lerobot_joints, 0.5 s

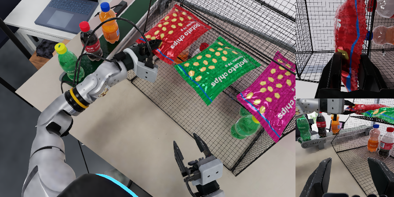R joints -4 -37 -5 -44 47 36 25, 261 -34 180, 56 83 0, 83 -56 -1, 53. L joints -44 54 -19 1 27 3 -24, 440 171 243, 95 -31 -10, -10 2 -99, 17. Camera 103 -24 684, 36 25 -90, 57 -82 0
{"right_j1.pos": -4.1, "right_j2.pos": -36.6, "right_j3.pos": -5.4, "right_j4.pos": -43.6, "right_j5.pos": 46.6, "right_j6.pos": 35.5, "right_j7.pos": 25.5, "right_grip.pos": 64, "left_j1.pos": -44.4, "left_j2.pos": 54.0, "left_j3.pos": -18.8, "left_j4.pos": 0.7, "left_j5.pos": 27.4, "left_j6.pos": 3.3, "left_j7.pos": -23.5, "left_grip.pos": 21}

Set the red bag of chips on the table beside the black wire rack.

{"right_j1.pos": -4.1, "right_j2.pos": -36.6, "right_j3.pos": -5.4, "right_j4.pos": -43.6, "right_j5.pos": 46.6, "right_j6.pos": 35.5, "right_j7.pos": 25.5, "right_grip.pos": 65, "left_j1.pos": -35.3, "left_j2.pos": 58.5, "left_j3.pos": -13.7, "left_j4.pos": -11.2, "left_j5.pos": 25.3, "left_j6.pos": 7.4, "left_j7.pos": -23.8, "left_grip.pos": 15}
